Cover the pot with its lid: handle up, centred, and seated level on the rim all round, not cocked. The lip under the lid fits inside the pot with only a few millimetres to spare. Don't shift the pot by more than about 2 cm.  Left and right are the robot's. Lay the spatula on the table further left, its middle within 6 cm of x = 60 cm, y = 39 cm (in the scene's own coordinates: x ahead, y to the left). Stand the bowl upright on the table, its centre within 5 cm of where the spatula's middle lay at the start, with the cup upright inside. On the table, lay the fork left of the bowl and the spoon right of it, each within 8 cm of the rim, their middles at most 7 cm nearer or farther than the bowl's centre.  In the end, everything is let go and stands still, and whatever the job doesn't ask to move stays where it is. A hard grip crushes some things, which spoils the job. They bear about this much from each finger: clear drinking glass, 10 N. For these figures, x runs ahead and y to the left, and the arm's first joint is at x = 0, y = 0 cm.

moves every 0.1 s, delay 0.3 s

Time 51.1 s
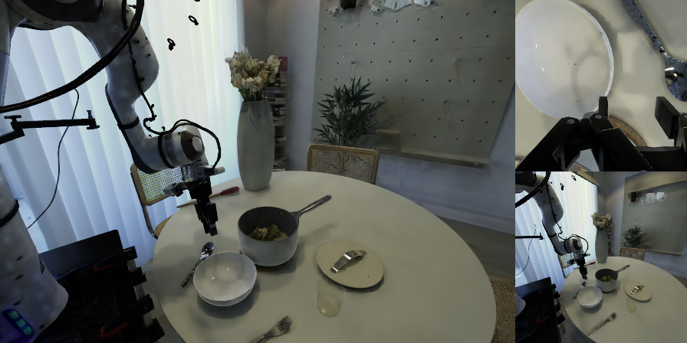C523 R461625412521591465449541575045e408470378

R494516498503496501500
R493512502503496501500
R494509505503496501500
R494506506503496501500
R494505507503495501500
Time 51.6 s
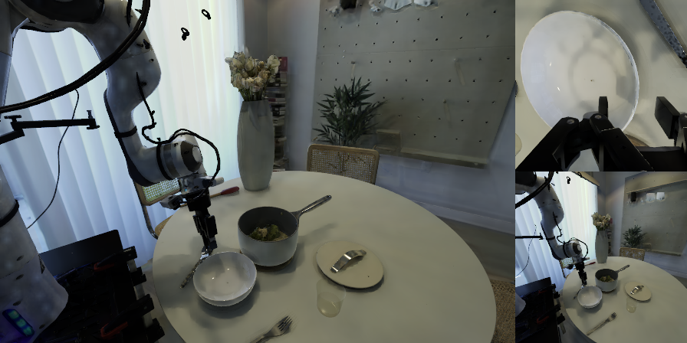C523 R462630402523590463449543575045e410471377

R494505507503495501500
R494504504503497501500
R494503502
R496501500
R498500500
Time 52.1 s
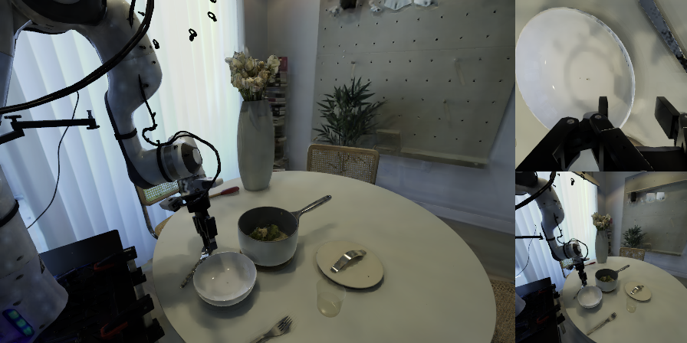C523 R462631403524591466447542574045e411472378

hold
hold
hold
hold
hold
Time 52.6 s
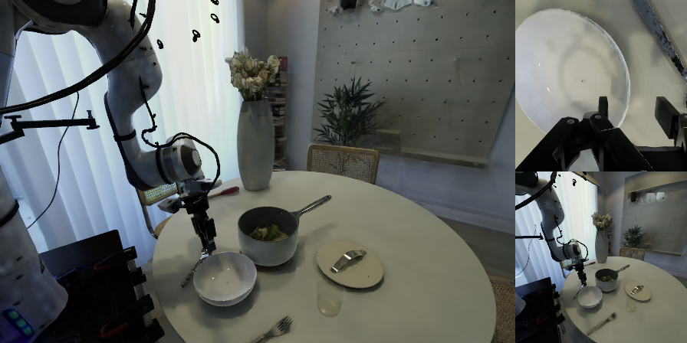C523 R461632403524591467446540574045e411472378

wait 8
R502506496
R503514493
R504519491
R505524490
R506524492
R506523494
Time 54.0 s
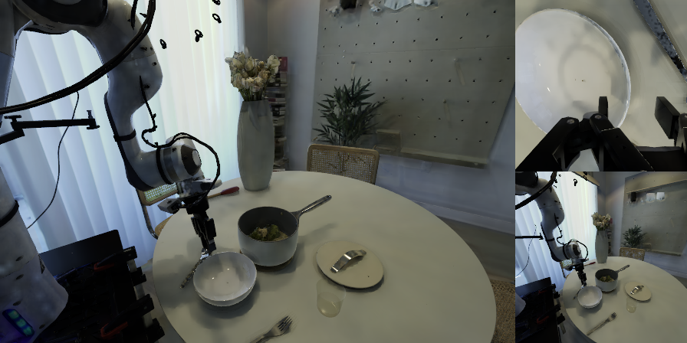C523 R461632403524591467447541574045e412472378

R508521497
R509519498
R509518499
R509518499
R508515500
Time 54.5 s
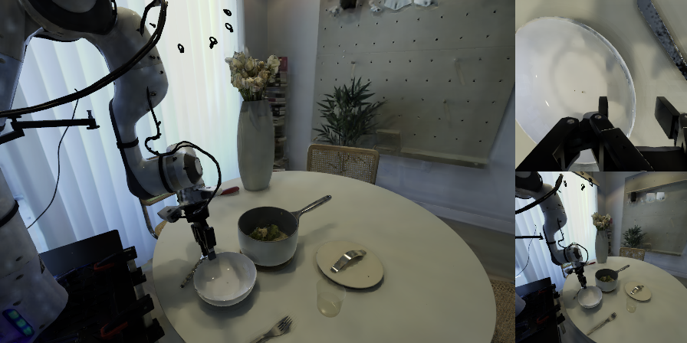C523 R461637399523592467447540574045e414475380

R507512500
R507510501
R507509501
R506508501500499500460
R506508501499499500460
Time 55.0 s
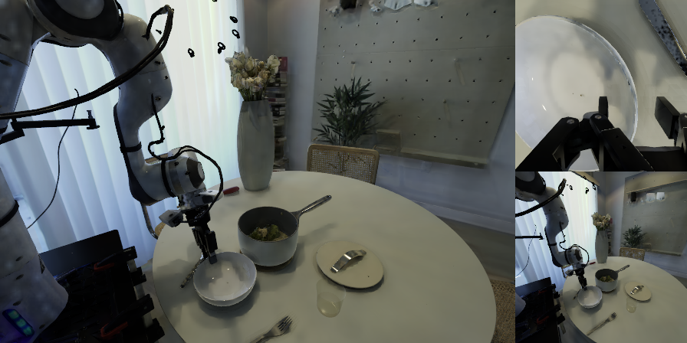C523 R462640399523592467447540575045e416477382

R505508501499499500460
R504506501499499500467
R502504501500499500477
R501501500500499500487
R500500499500499500492
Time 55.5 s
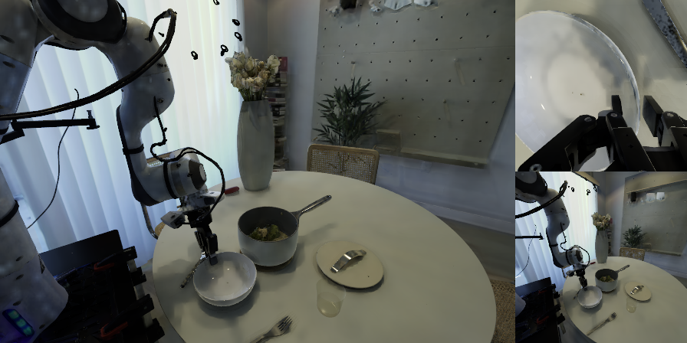C523 R463642399523592467447540575018e417478383

R500500499500500500492
R499500499500500500492
hold
hold
hold
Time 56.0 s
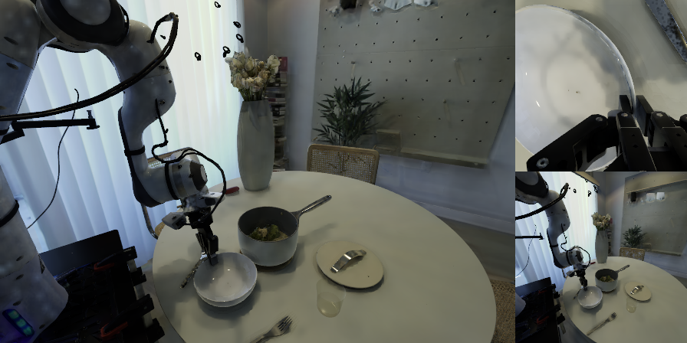C523 R463642399524591467446540574008e417479383

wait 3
R498495498
R497491497
R496487495
R495482494
R492471490
R489460487
R491462490
R494466491
R497473493
R498479493
R500482493
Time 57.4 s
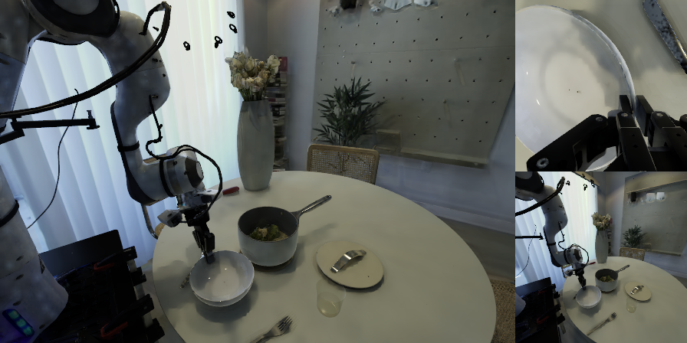C523 R461638398523592468446539574008e415476381

R500483494
R501484495
R500487498
R499492500
R499497501
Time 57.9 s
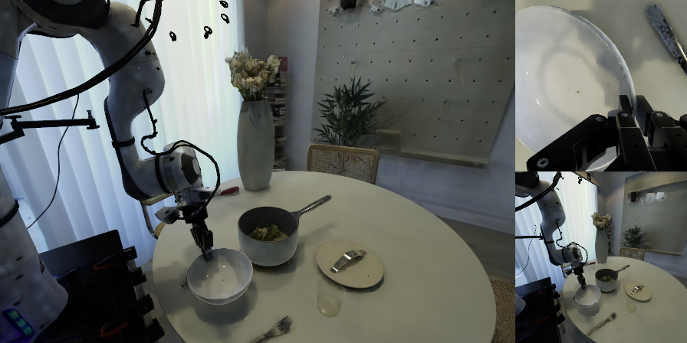C523 R461635396523592468446540574008e413473378

R499501502
R500503502
R501503501
R501503501
R501503501
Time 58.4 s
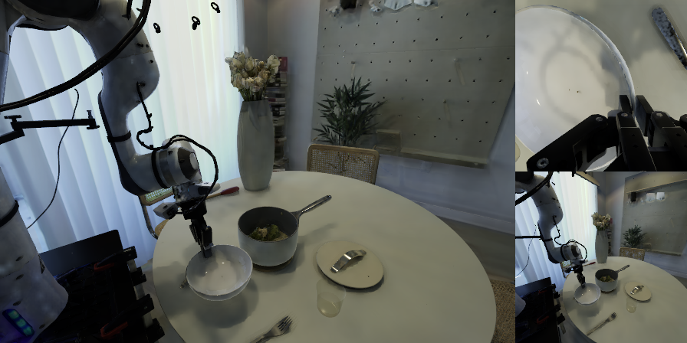C523 R460631395524591467446540574008e411470375

R488499505
R474495510
R454489523
R440483535
R438481552
R442481564
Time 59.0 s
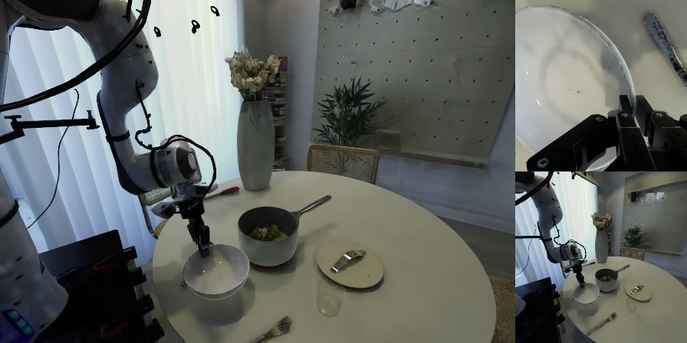C523 R457632397523592467445540574008e410470376

R455486573500501497492
R468491580500502497492
R481498586500502497492
R489506590500502498492
R495514593
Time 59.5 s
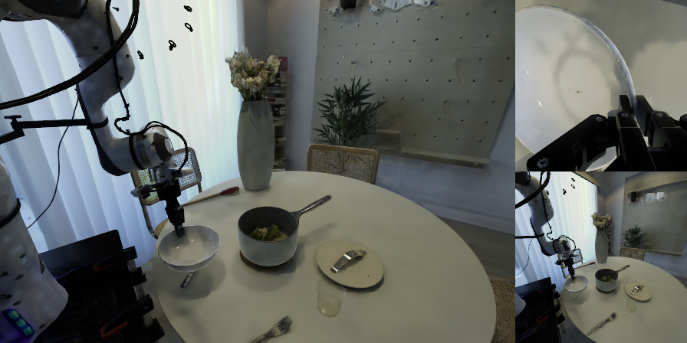C523 R434626417522592467444540573008e400468379

R498519595
R502522588
R504523582
R506524567
R506525555
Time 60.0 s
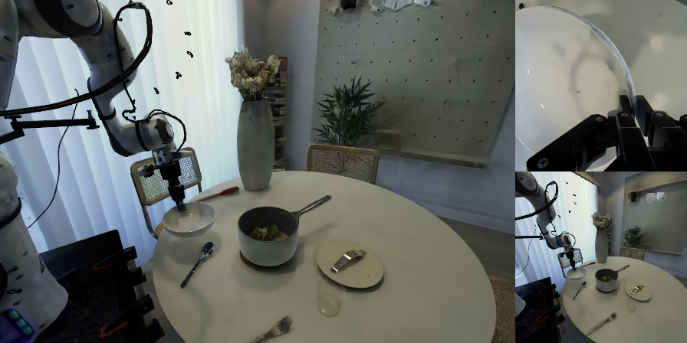C523 R428624449523592468445540574008e399475390

R506530537
R505535524
R504534514
R504532508
R504526507
